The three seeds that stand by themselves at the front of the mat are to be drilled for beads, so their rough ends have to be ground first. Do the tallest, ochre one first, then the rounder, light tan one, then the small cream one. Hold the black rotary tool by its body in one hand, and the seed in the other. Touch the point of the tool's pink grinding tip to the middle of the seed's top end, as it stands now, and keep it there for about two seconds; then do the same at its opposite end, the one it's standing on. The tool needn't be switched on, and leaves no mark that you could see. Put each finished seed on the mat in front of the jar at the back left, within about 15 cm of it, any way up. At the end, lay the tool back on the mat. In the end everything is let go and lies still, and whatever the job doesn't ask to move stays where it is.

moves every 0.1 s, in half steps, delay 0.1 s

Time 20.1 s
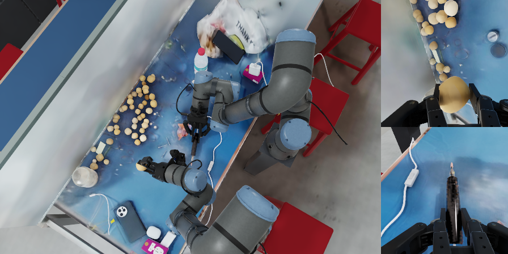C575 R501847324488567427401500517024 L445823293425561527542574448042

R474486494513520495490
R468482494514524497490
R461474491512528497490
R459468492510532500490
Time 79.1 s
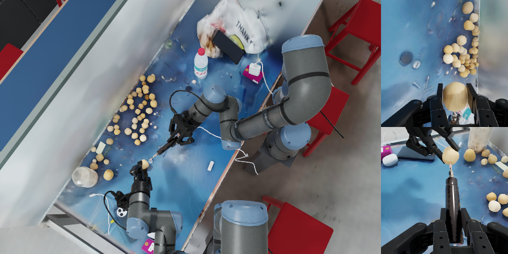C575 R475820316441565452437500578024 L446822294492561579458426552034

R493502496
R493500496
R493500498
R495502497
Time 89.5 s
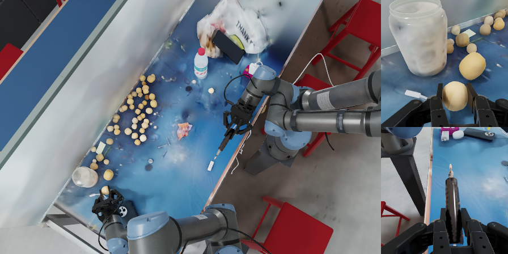C575 R537819323459565436416500554024 L400847271462557573589500546034

L500504502
L500504502
L498506500
L498506500
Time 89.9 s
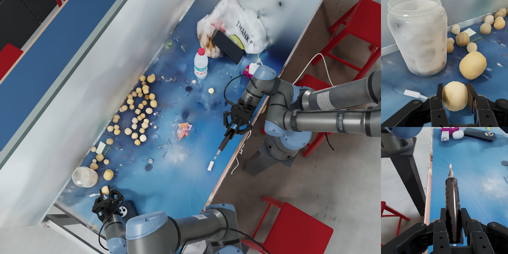C575 R537819323459565436416500554024 L400848271462557573589500546034

L498506500
L500506502
L500506502
L499506502
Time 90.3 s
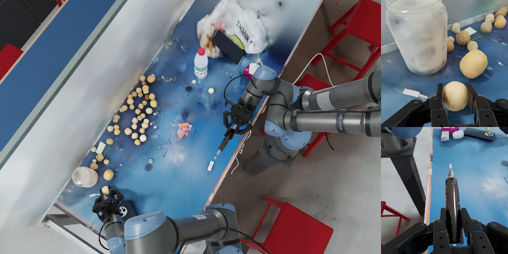C575 R537819323459565436416500554024 L400849271462557573589500546034

L498506500
L499506502
L500504500
hold
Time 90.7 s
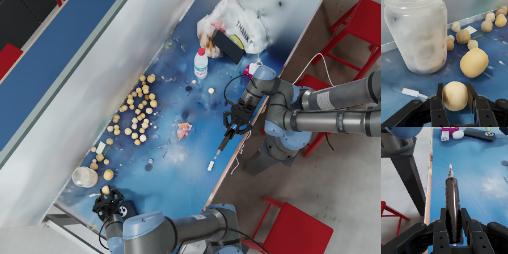C575 R537819323459565436416500554024 L400850271462557573589500546034

hold
hold
hold
L500500500500500498514
L500500500500500498514
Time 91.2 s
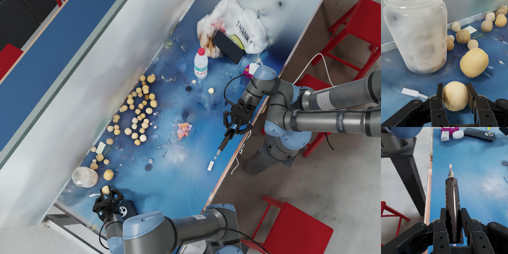C575 R537819323459565436416500554024 L400850271462557573589500546034

L498500500500500500514
L498498500499500502509
L500500502
hold
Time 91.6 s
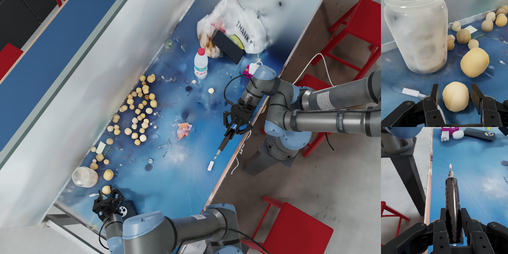C575 R537819323459565436416500554024 L400850271462557573589500546048

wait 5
L501490498
L503480495
L502470493
L502470491
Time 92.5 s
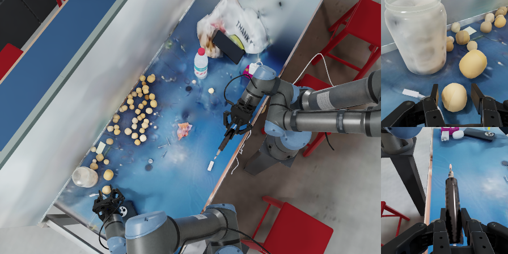C575 R537819323459565436416500554024 L400848271462558572589500546048

L502470491
L502470491
L502470493
L504470493
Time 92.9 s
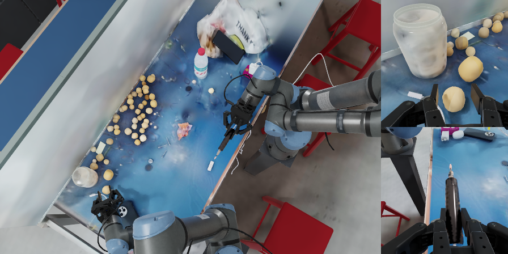C575 R537819323459565436416500554024 L401843270462558572589500546048

L504470493
L502468491
L502468491
L502470493
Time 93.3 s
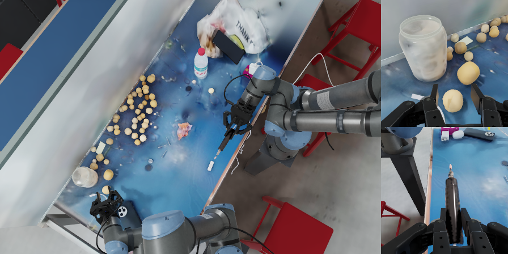C575 R537819323459565436416500554024 L402838268462558572589500546048

L504470493
L502470493
L504470491
L502472493
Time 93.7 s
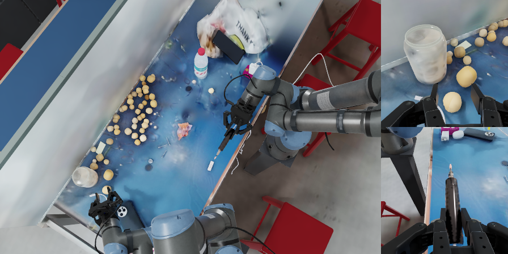C575 R537819323459565436416500554024 L402832267462558572589500546048

L503482495
L500492498
hold
hold
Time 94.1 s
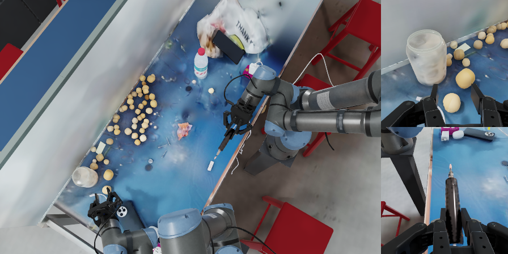C575 R537819323459565436416500554024 L403830267462558572589500546048

L500498508500502500500
L507500535500508500500
L517504576500518500500
L529508620500526500500
L547510657500534500500
L567512690500540500500
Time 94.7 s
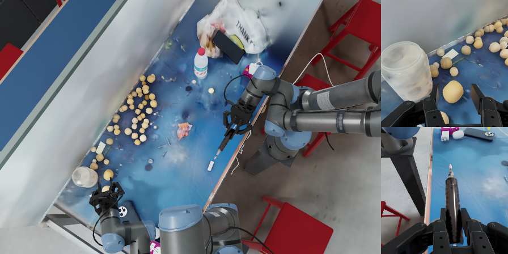C575 R537819323459565436416500554024 L406830282471557576594500535048

L593516712500546498500
L622520730500550498500
L653524737500554500500
L684526737500556500500
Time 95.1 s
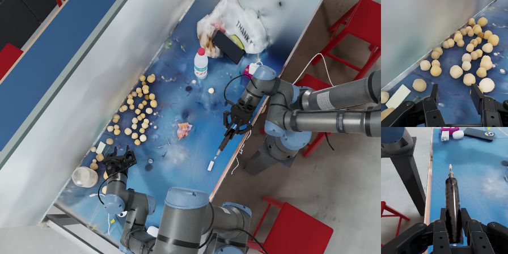C575 R537819323459565436416500554024 L424833321495557582600500507048

L710528727500556500500
L735528710500554500500
L749530686500552500500
L753530659500550500500
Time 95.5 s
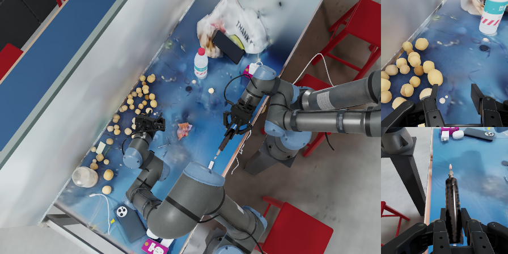C575 R537819323459565436416500554024 L463838361523557579596500472048

L744530630500546500500
L724528600500540500500
L693522572500532500500
L648516548498524500500
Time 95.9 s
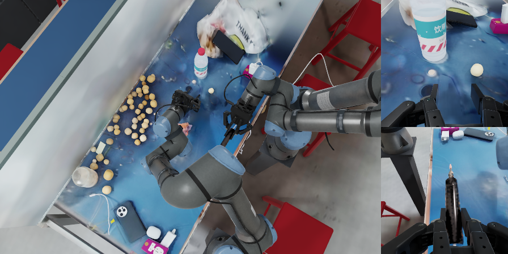C575 R537819323459565436416500554024 L506843384544557569584500446048

L591510527498514500500
L540506511500506500500
L509504502
hold
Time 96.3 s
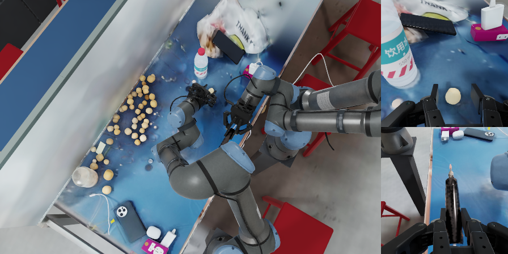C575 R537819323459565436416500554024 L522844389550557565579500439048

hold
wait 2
L500506502
L503512503
L504514507
